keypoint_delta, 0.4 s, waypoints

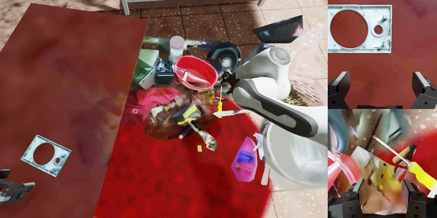R 319 724 361, -12 98 16, 51 20 -84, 46. L -392 454 -50, 0 100 -1, 92 -1 -39, 74. Camera 873, 0 95 32, 100 0 0

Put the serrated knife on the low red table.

R603545426552518472501491451 L500500500504500498496500502
